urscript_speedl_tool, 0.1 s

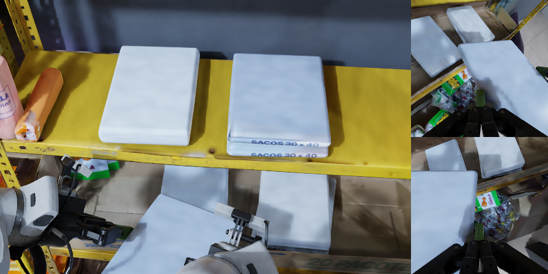R 24 818 430, 11 83 55, 94 9 -33, 0. L -155 822 514, 75 62 24, 60 -47 -65, 0. Camera 1078, -1 74 67, 100 1 0

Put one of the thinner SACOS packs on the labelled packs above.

speedl(in_tool([0.097, 0.064, -0.218, 0.02, 0.07, -0.01]), a=5) # right
rq_move(254) # right
speedl(in_tool([0.109, 0.196, -0.096, 0.00, 0.03, 0.01]), a=5) # left
rq_move(254) # left
